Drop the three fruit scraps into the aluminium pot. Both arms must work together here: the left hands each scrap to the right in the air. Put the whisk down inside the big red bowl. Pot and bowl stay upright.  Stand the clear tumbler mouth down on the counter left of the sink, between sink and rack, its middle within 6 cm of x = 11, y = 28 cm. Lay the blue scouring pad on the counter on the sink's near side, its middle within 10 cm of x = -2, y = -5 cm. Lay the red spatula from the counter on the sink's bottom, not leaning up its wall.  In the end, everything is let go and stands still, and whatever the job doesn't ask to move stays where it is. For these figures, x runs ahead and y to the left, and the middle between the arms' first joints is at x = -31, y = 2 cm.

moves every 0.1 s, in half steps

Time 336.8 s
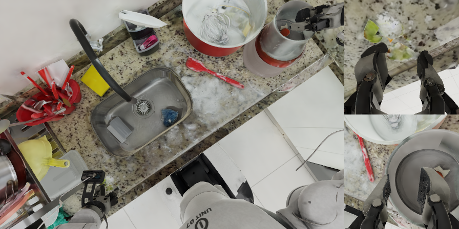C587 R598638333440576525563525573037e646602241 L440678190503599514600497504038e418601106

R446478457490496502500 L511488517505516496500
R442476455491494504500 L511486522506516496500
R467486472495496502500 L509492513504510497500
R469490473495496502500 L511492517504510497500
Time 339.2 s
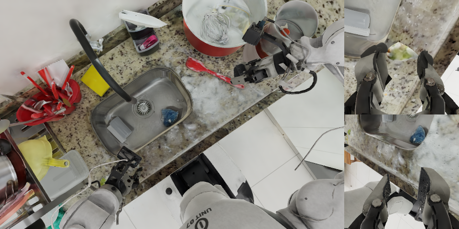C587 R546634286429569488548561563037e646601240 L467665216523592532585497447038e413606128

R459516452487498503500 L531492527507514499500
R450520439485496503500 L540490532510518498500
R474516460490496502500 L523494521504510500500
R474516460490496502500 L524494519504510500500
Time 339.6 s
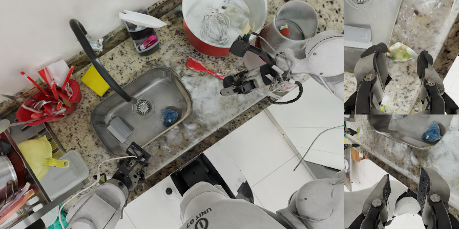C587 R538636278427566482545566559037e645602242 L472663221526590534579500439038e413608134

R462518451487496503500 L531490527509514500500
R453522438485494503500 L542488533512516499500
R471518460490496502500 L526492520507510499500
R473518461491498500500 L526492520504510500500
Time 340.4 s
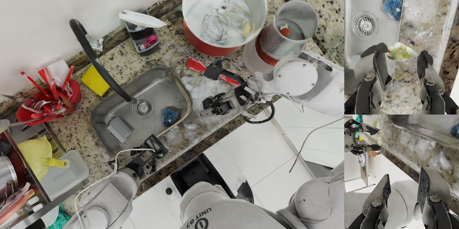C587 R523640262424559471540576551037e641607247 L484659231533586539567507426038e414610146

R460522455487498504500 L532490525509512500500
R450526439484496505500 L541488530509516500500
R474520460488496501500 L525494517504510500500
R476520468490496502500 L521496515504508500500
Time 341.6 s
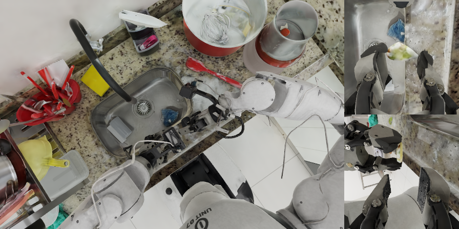C587 R507648247422549460533586539037e633619254 L496655241540581542555515418038e417611157

R491510491 L509500505502504501500
R492512489496500500500 L509500505
R494512490 L509502505502504501500
R497510492 L505502503e503510504
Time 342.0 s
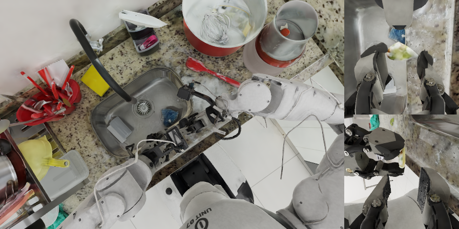C587 R505648246421547460533586538037e632620255 L497655242541581542553517417038e417611159

R500508496 Le502510501
R502508496
R502508496
R502506496
R502506496
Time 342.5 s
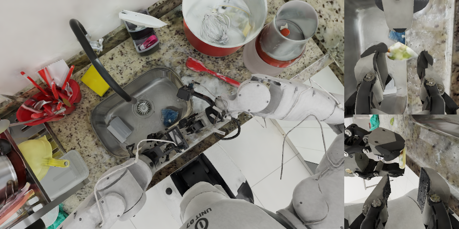C587 R505649246422547460533587538037e631621255 L497655242541581542553517417038e417612159

R502506496
R501504498
hold
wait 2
R486508493
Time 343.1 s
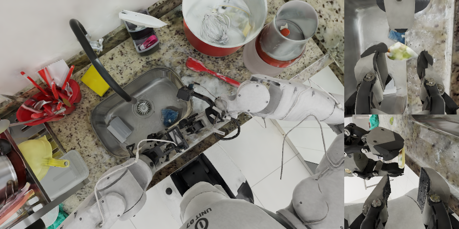C587 R505650245422548460533586537037e631621255 L498655242541581542553517417038e417612159

R472516488
R479510489
R482510491
R480512492
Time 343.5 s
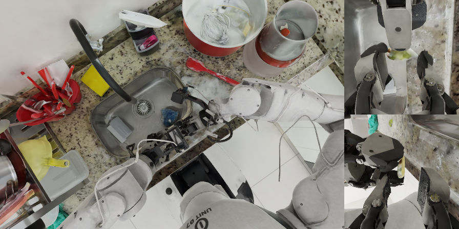C587 R500652243422548460533586538037e627625257 L498655242541581542553517417038e417612159

R481510488
R488506494
R489506495
R489508495
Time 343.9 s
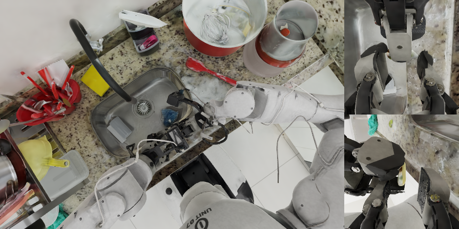C587 R498654242422548460533587537037e625627257 L498655242541581542553517417038e417612159

R488508494
R488508494
R489506495
R495504497500500500494
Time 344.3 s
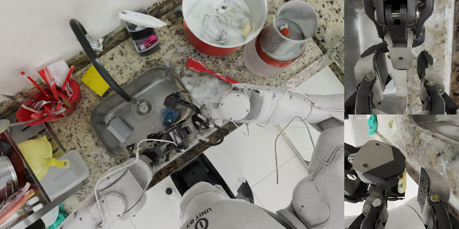C587 R495655241422548459533587537036e623629258 L498655242541581542553517417038e417612159

R497502501500500500494
R499500502500500500488
R500500500500500500488
R500500500500500500488
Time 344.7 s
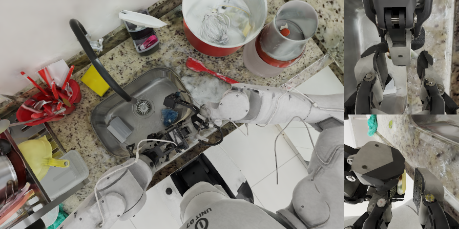C587 R495655241422548460533587537023e623629258 L498655242541581542553517417038e417612159

R500500500500500500488
R500500500500500500489
R500500500500500500491
R500500500500500500494
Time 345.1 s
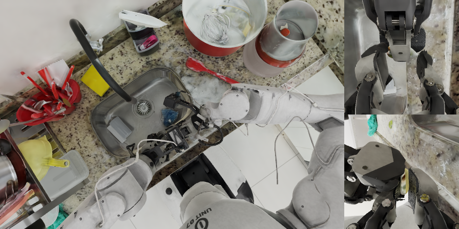C587 R495655241422548460533587537009e623629258 L498655242541581542553516417036e417612159

R500500500500500500495
R500500500500500500495 L500500500500500500508
R500500500500500500495
R500500500500500500504
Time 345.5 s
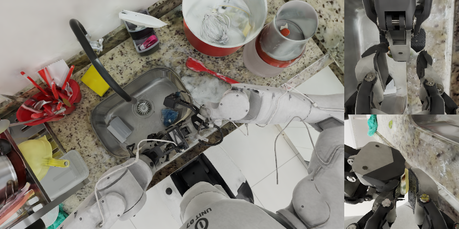C587 R495655241422548460533587537009e623629258 L498655242541581542553516417036e417612159

hold
hold
hold
L500500500500500500514
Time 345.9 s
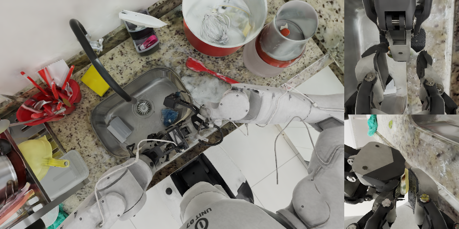C587 R495655241422548459533587537009e623629258 L498655242541581542553516417038e417612159

L500500500500500500512
L500500500500500500508
hold
R502498501 L487494491
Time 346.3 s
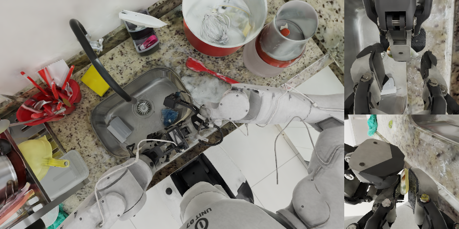C587 R495655241422548459533587537009e623629258 L497655241541581542552516416047e417612158

L475490483498498499500
R519488512 L462494474496492498495
R536478523 L454500467496488498495
R546476542507502499500 L452506466495486497495
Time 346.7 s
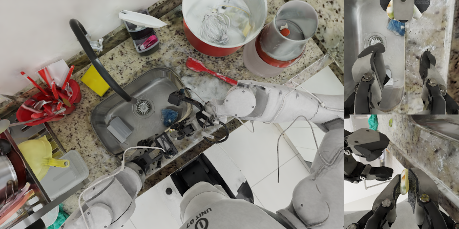C587 R500653243422548459534586537009e627625257 L489654236539582542557514419043e415611150

R549478550511502497500 L457510469493486496500
R547478553513502497500 L461510471492486498500
R544474559514504498500 L461510471494484499500
R545476561515504497500 L461512471494484499500
